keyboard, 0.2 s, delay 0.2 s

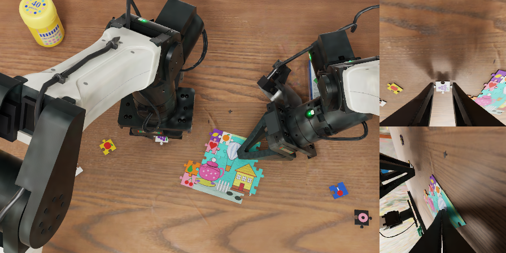R 41 838 322, -81 57 -15, 57 82 7, 0. L -87 826 350, -2 100 -3, 100 1 -9, 28. Camera 850, -5 92 40, 100 5 0

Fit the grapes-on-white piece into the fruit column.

L> d13 f1 s8 q18 x6
